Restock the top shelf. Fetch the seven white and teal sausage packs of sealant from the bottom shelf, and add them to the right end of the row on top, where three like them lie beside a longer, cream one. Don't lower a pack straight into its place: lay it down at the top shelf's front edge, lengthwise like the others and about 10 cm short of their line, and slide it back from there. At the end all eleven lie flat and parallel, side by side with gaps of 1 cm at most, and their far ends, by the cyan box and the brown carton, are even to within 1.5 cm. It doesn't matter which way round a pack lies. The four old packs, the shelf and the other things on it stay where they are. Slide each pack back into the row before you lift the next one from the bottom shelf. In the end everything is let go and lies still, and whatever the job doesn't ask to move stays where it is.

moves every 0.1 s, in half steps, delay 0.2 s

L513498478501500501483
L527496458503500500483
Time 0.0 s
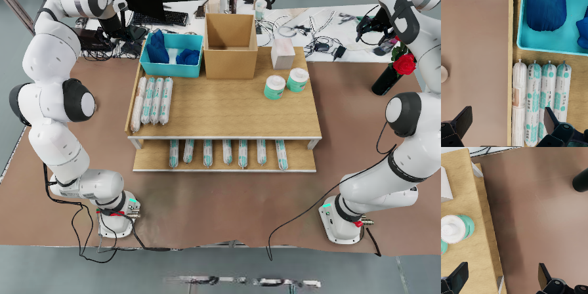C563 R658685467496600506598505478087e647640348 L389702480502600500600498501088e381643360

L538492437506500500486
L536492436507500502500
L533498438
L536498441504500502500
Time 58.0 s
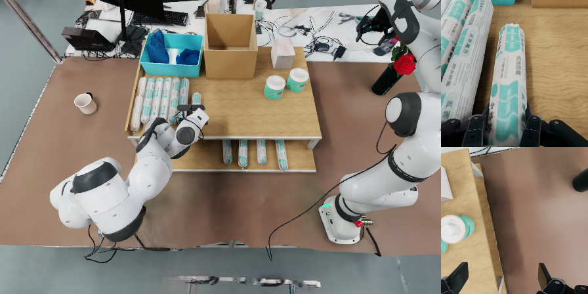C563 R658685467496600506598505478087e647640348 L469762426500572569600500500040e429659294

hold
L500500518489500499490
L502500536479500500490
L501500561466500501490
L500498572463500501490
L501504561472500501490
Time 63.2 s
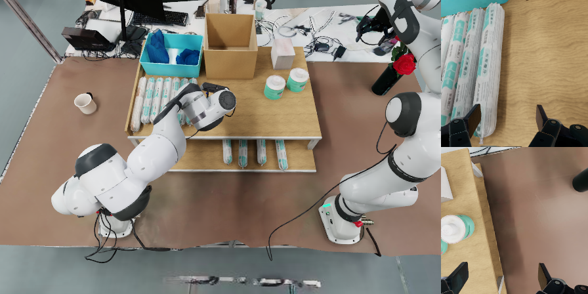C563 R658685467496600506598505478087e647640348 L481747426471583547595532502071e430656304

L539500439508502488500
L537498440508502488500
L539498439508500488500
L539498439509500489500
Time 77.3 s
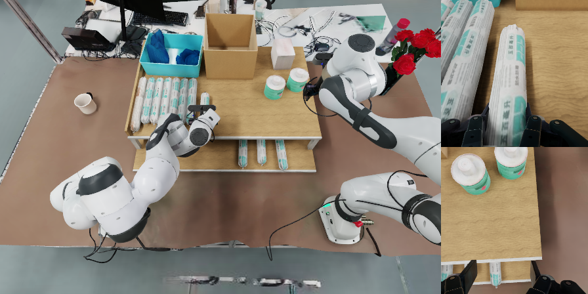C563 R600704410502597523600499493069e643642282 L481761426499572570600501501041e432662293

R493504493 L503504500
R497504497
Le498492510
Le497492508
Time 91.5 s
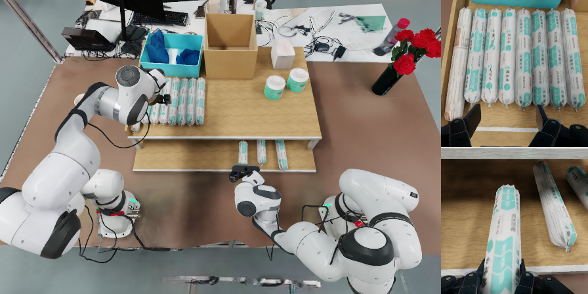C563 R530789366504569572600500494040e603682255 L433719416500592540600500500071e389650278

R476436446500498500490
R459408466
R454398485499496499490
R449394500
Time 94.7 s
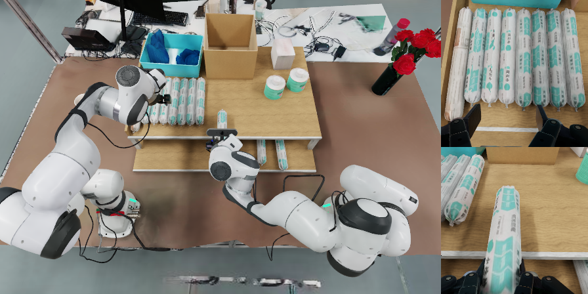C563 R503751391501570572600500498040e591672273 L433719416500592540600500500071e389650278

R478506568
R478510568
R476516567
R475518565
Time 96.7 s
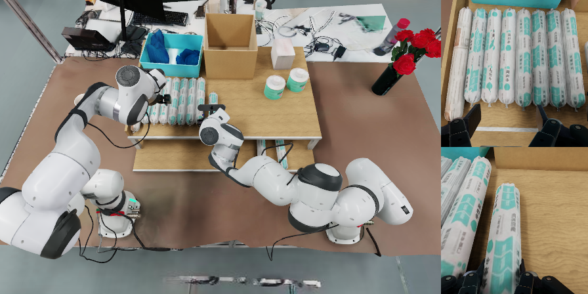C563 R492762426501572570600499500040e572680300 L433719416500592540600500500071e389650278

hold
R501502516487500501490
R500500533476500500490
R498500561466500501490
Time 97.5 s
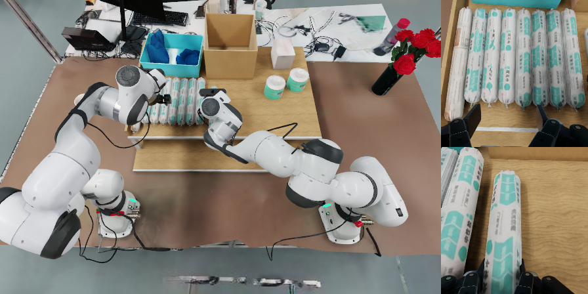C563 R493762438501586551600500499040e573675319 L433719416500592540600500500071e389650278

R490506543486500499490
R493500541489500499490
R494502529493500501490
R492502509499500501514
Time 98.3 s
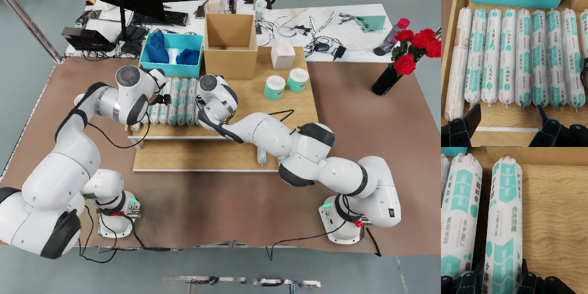C563 R491762449499591541600501500048e572680336 L433719416500592540600500500071e389650278

R508494509498500540500
R501496510499498535500
R501496510501498534500
R493500504499500525500
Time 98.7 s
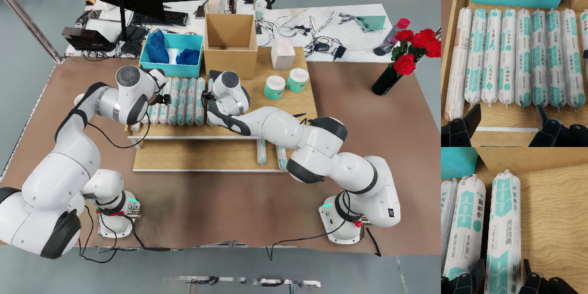C563 R491759453474588541596528499052e578671336 L433719416500592540600500500071e389650278

R485502498499500517500
R478504496499500511500
R486504499500500508500
R487506498498500507500
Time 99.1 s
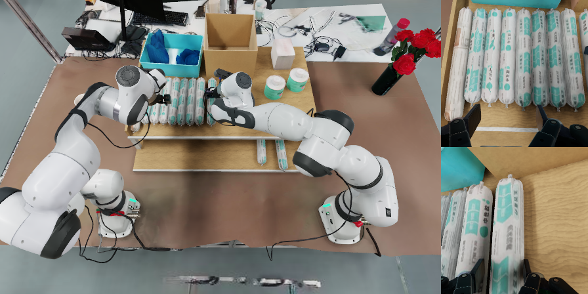C563 R489757454461582541590543499052e581668340 L433719416500592540600500500071e389650278

R483502499498500507500
R479502497500500508500
R483504496500498506500
R490508498e490512495
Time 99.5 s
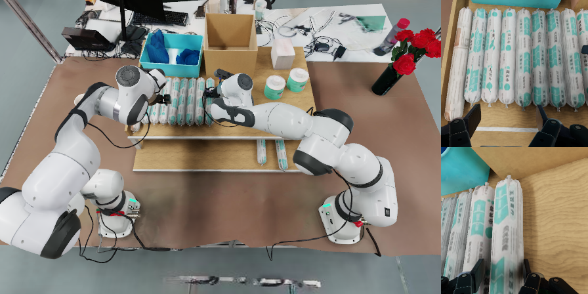C563 R487757454457580541588548499052e581668341 L433719416500592540600500500071e389650278

R495508497e491510492
R495506497
R495506497
R496506496
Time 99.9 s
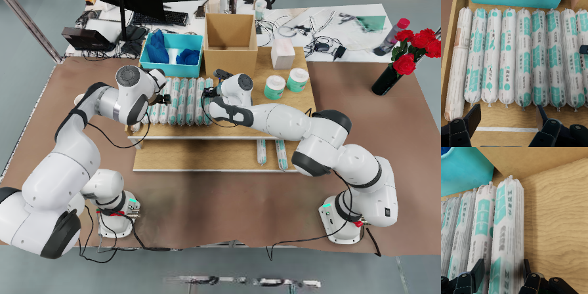C563 R486757454455579541587549500052e581669340 L433719416500592540600500500071e389650278

R496506496
R496502498
hold
hold
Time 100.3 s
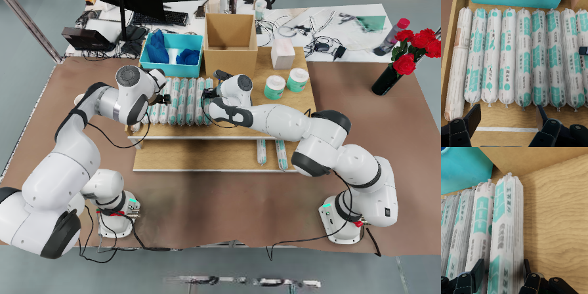C563 R486758454455580541587549500052e580669340 L433719416500592540600500500071e389650278

hold
hold
R514472498500502497500
R527446494499502493500
R545430479501500489500
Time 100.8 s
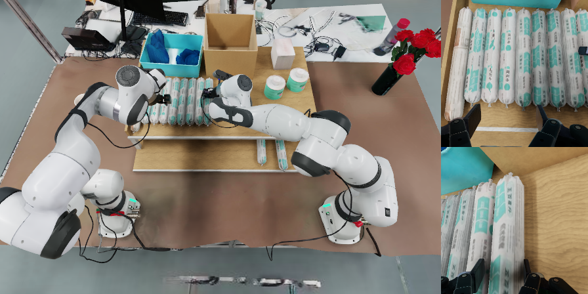C563 R486758454455580541587549500052e581668340 L433719416500592540600500500071e389650278

R554438465499500487500
R562480453504504486518
R554500444505504488518
R550508439506504489515
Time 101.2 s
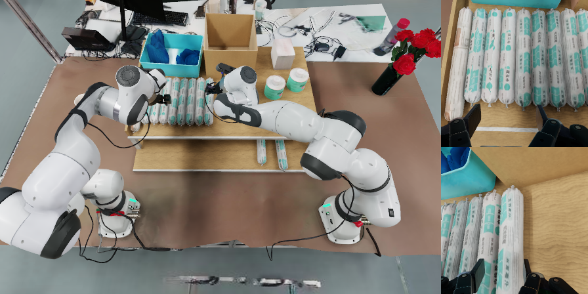C563 R493745450460582541590543500053e586660333 L433719416500592540600500500071e389650278

R556506442505504490506
R556502442505504490500
R554504441505504490500e525478438
R552504441505504490500e521482433
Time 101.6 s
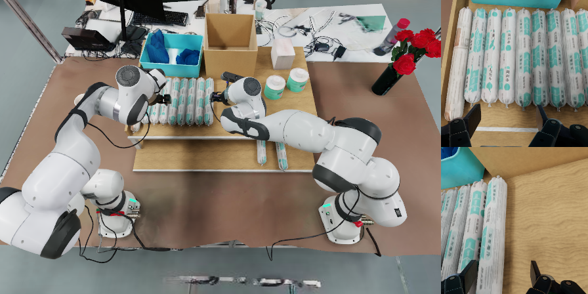C563 R501745438467583545593537500070e590654322 L433719416500592540600500500071e389650278

R552504441505504490500
R554504444505504490500
R557506444505504490500
R556504442505502490500
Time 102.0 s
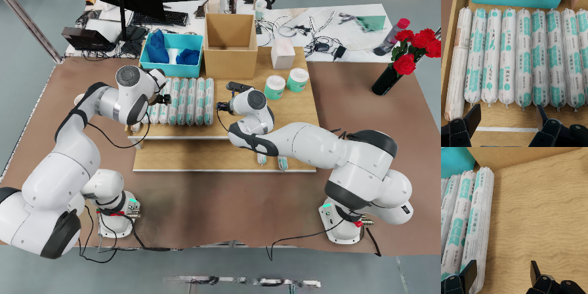C563 R510746426473583548595531499070e595651310 L433719416500592540600500500071e389650278

R554504444506502489500
R553504442506504489500
R554506444505504490500
R554504444505504490500
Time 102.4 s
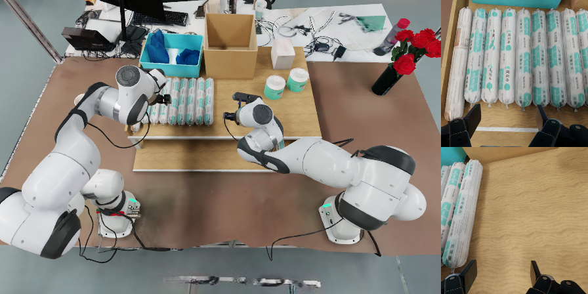C563 R519746414479583552597525499070e600650297 L433719416500592540600500500071e389650278

R557506444505502490500
R556504442505502490500
R553504439503504492500
R554504444503504492500
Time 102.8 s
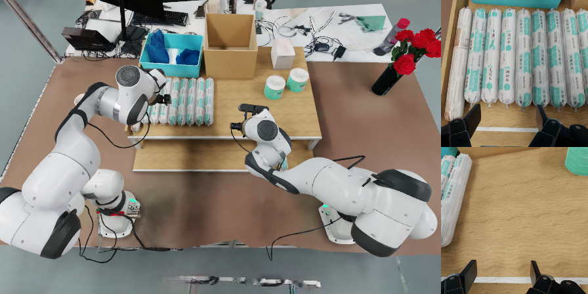C563 R528746402485582556598518499070e606653282 L433719416500592540600500500071e389650278

R553504445505502490500
R554506444505502490500
R554506441505502490500
R553504442503502492500
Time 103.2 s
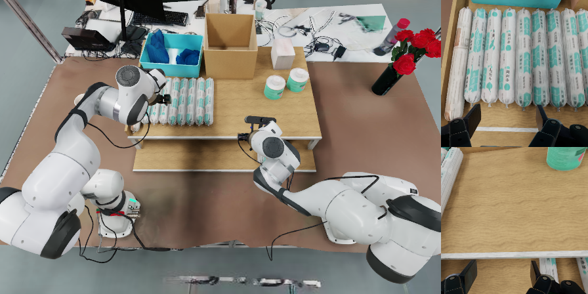C563 R536747390491580559599512499070e615658268 L433719416500592540600500500071e389650278

R553504445503502492500
R553512448505502493500
R553520448506504492500
R549536453506502492500
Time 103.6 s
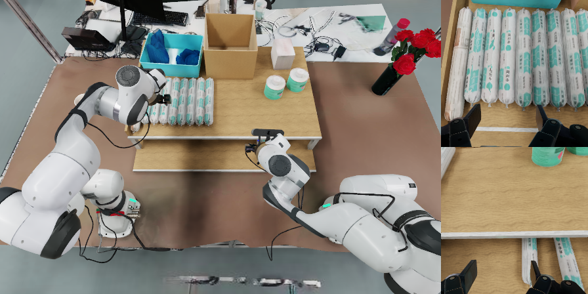C563 R545747378496579562600506499070e626665256 L433719416500592540600500500071e389650278

R542548460506502492500
R531564481507502496500
R522572494507502499500
R515572502507500499500
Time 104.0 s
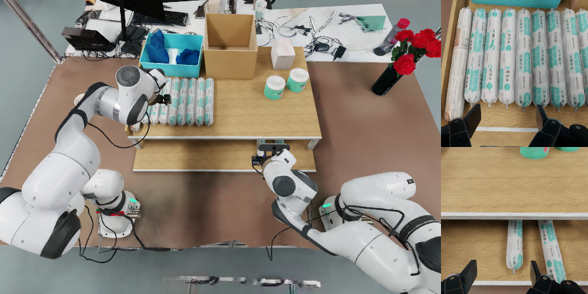C563 R553755369501576565600501498070e635672249 L433719416500592540600500500071e389650278

R511572506
R507568507503502500500
R506562510504502502500
R504546507
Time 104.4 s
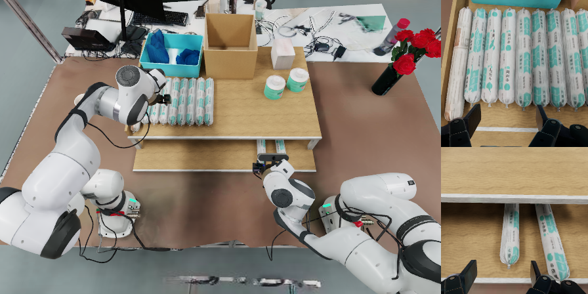C563 R555769368502573569600500498070e631675248 L433719416500592540600500500071e389650278

R504536504503500500500
R505528506
R507526507
R507514507e489514497
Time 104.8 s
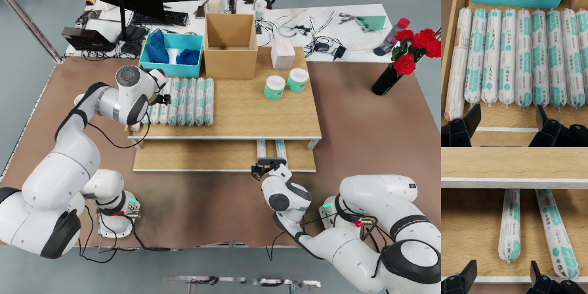C563 R554778369501571571600500498070e624677248 L433719416500592540600500500071e389650278

R505512503501500499500e495514494
R505512503
R508516503
R507512507501502501500
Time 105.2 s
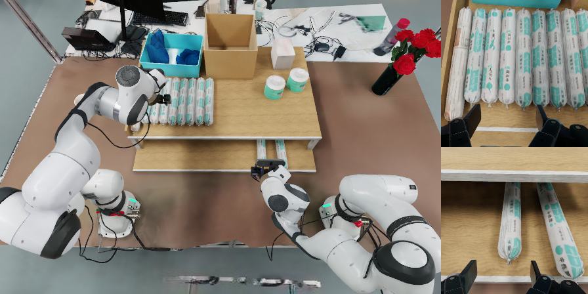C563 R554782369501570571600500498070e621680248 L433719416500592540600500500071e389650278

R505512506
R507512505
R507506505
R505500506e499508496
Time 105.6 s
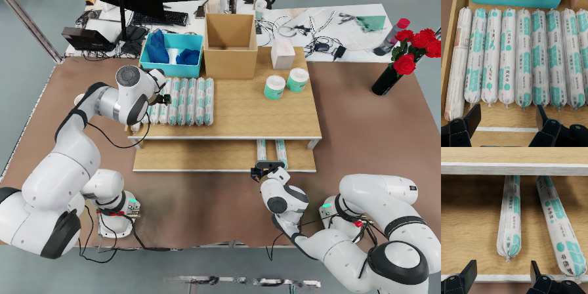C563 R555784369502570572600500498070e619681248 L433719416500592540600500500071e389650278

R504498504e502508496
R507498505
R508500503
R508498503
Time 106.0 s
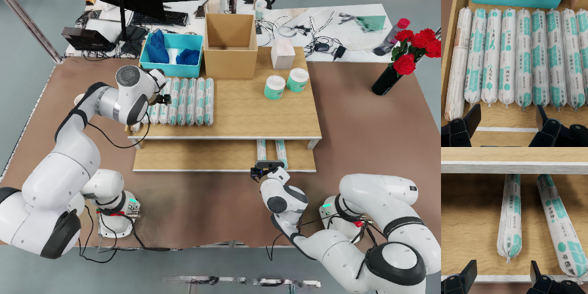C563 R554785370501570572600500498070e618682247 L433719416500592540600500500071e389650278

R506498500
hold
hold
hold
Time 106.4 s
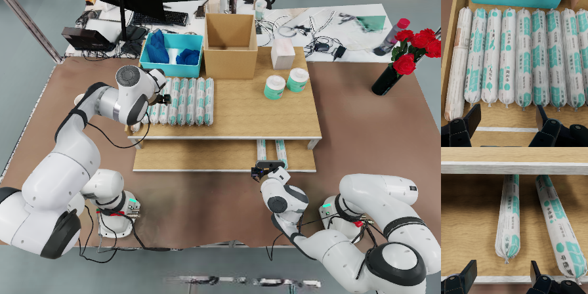C563 R555785370502570572600500497070e618682247 L433719416500592540600500500071e389650278

hold
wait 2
R501508526
R503516548
R502524571
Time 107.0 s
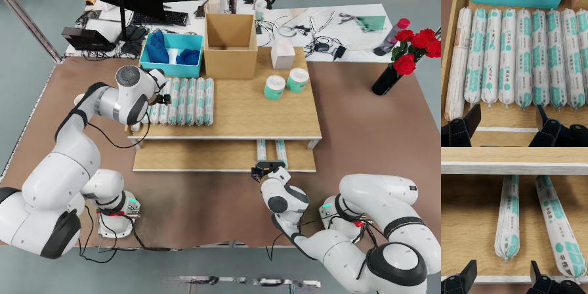C563 R555785370502570572600500497070e617682248 L433719416500592540600500500071e389650278

R497526572
R495528566500500500500e412502557
R498526564e419506559
R499526565
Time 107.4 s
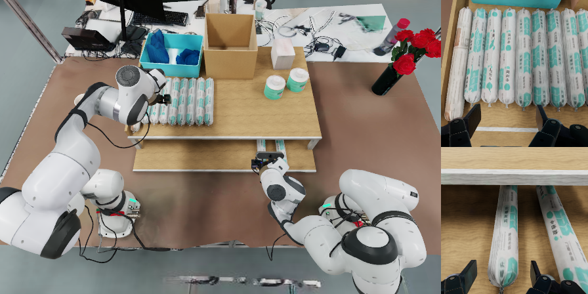C563 R556789384502570572600500497070e602680257 L433719416500592540600500500071e389650278

R499526568
R498524561
R496520552
R496516541
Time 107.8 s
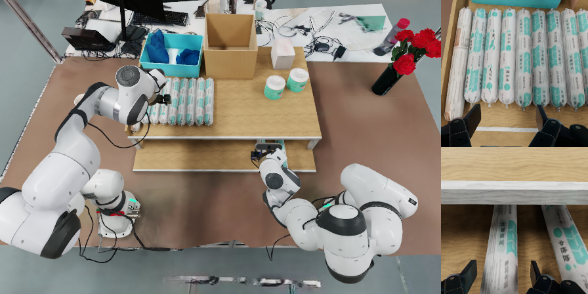C563 R557793397503570572600500496070e587680271 L433719416500592540600500500071e389650278

R500514533
R498512528
R498508515
R497508511
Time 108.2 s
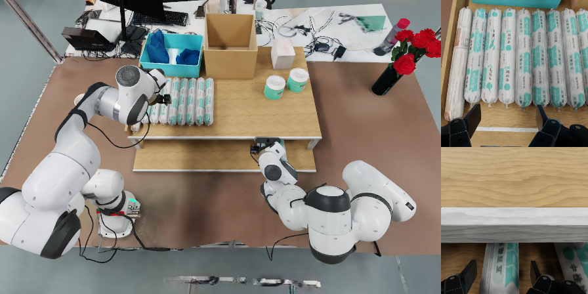C563 R557796406503570572600500496070e579680282 L433719416500592540600500500071e389650278

R498508510
R498508515
R498506518
R496508514
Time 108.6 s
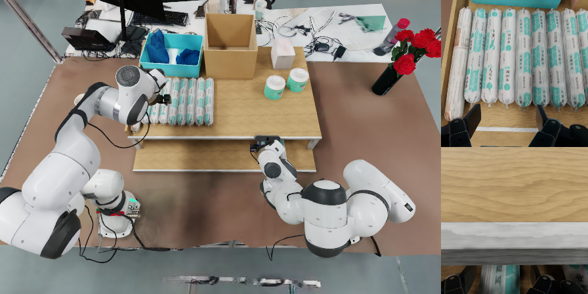C563 R557797409503570572600500497070e577680286 L433719416500592540600500500071e389650278

R497506505
R498506504
R498504504
R498504504
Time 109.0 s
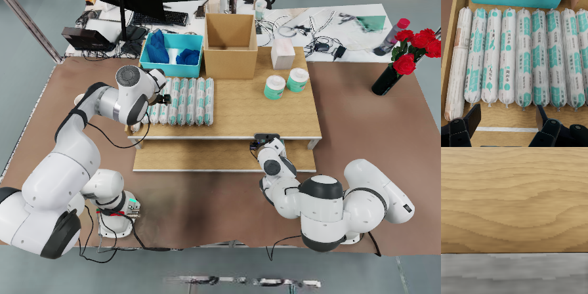C563 R557798411503570572600500497070e575680290 L433719416500592540600500500071e389650278

R498504504
R497502500500500500460
R499500499500500500460
R499500499500500500460
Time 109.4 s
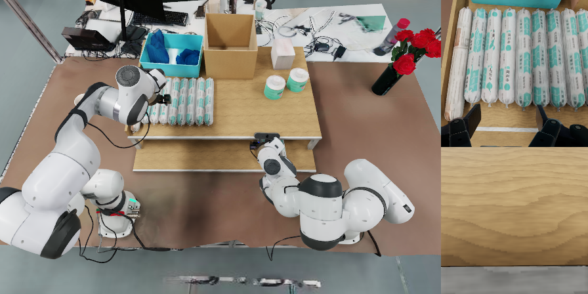C563 R557798412503570572600500497068e575680290 L433719416500592540600500500071e389650278

R500500500500500500460
R501502499500500500460
R501502499500500500460
R501502499500500500460
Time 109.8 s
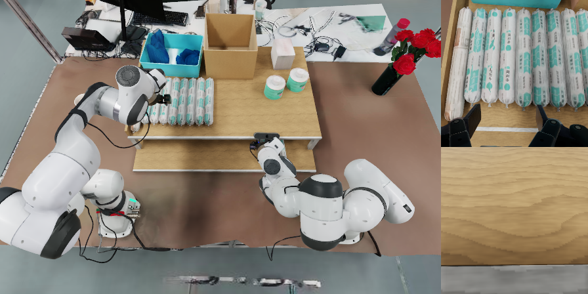C563 R557797412502570572600500497041e575680290 L433719416500592540600500500071e389650278

R501502499500500500460
R501502499500500500460
hold
hold
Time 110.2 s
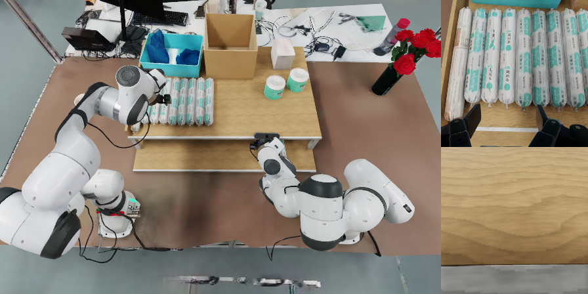C563 R557797412502570572600500497041e575680290 L433719416500592540600500500071e389650278

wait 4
R500496476
R500488452
R497480425
R492472419
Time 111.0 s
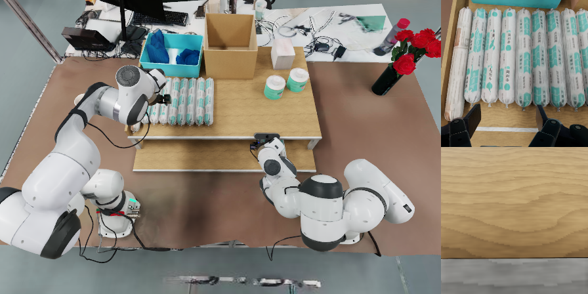C563 R557797410503570572600500497041e577680287 L433719416500592540600500500071e389650278

R490466434
R490466444
R489470440
R488472433
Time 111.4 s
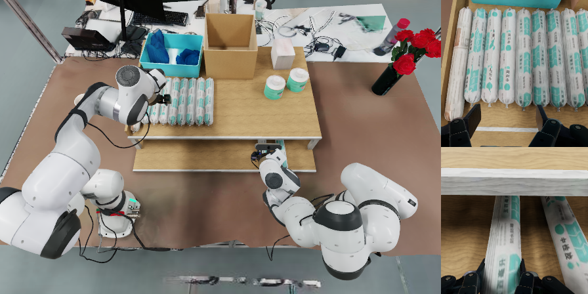C563 R557795394503570571600499496040e588681269 L433719416500592540600500500071e389650278

R490474431
R491474433
R490476434
R488474433
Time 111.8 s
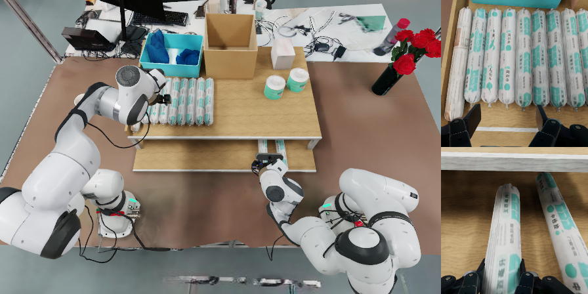C563 R557792380503570571600499496040e603683254 L433719416500592540600500500071e389650278

R490474431
R488472433
R484466434
R478460439
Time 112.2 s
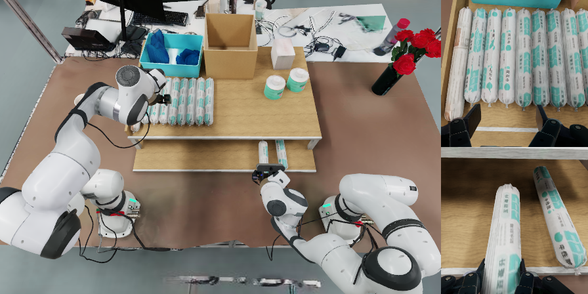C563 R556789366503570572600499496041e620686245 L433719416500592540600500500071e389650278

R459436448
R443418457e546510491
R429402477
R427402493
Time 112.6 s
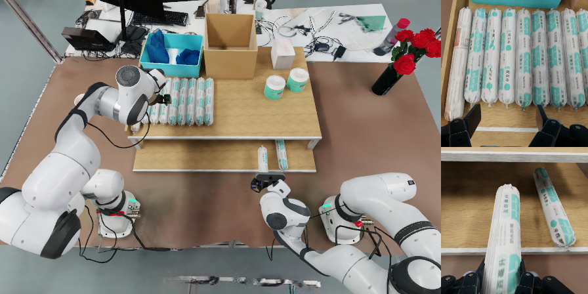C563 R552781355503569572600500496041e634688241 L433719416500592540600500500071e389650278

R427402506500496500490
R426400504
R436408512
R445416519
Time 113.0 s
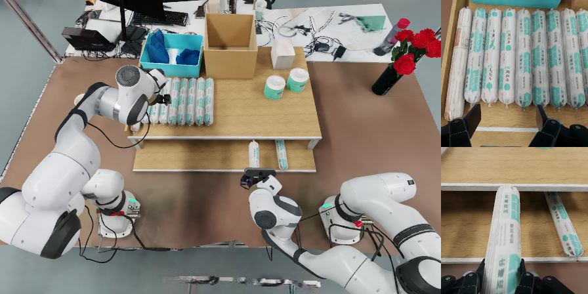C563 R539763354503569572600500497041e633687241 L433719416500592540600500500071e389650278

R468450518
R484476503
R494492490
R494488490
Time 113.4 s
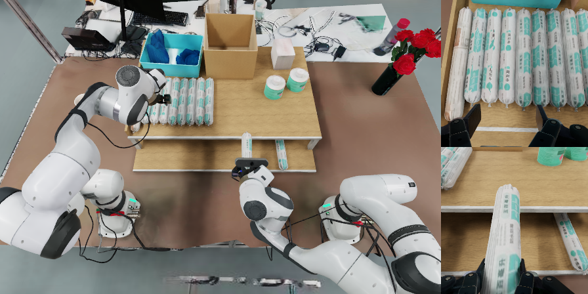C563 R531751358503570572600499496041e627685243 L433719416500592540600500500071e389650278

R492486497
R492486500
R493490498
R496496498
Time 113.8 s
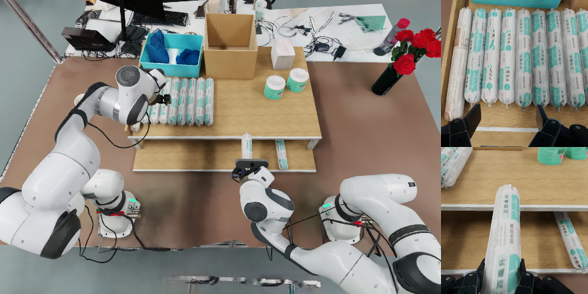C563 R531751357502570572600499497041e628685243 L433719416500592540600500500071e389650278

hold
hold
R492498524
R483500547
R475502571
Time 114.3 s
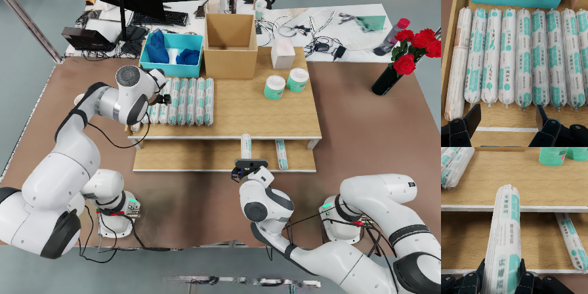C563 R530750357502569572600500498041e626685244 L433719416500592540600500500071e389650278

R469506573
R469504565
R472506562
R472506562
